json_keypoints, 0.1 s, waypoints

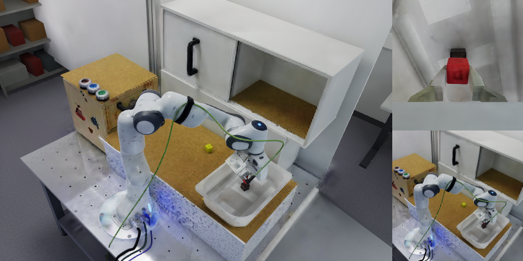R 358 -397 87, -1 0 -100, -29 -96 0, 32. Camera -627 -897 1269, 58 50 -65, 68 -73 5
{"arm": {"points": [359.0, -397.5, 206.5, 366.0, -372.0, 86.6, 350.7, -421.9, 86.4]}}

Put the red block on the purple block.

{"arm": {"points": [360.9, -399.1, 186.7, 362.9, -389.1, 66.8, 357.3, -408.3, 66.7]}}
